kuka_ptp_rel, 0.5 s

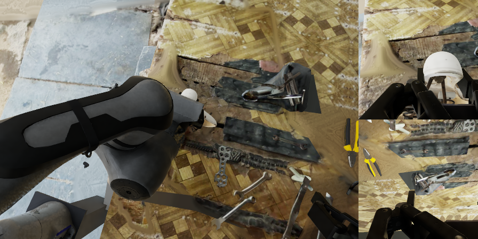R joints -4 -63 -6 -160 -3 126 -8, 348 -360 393, 48 0 -88, 0 100 -1, 89. L joints -47 2 14 -136 100 159 57, 511 -18 212, 76 -8 -65, -9 -100 2, 50. Camera 310 -60 819, 22 8 -97, 32 -95 0

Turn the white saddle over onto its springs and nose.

L: PTP_REL {A1 -1.30, A2 -0.01, A3 1.23, A4 -0.02, A5 -0.09, A6 -0.03, A7 0.02}
L: GRIP(10.1)
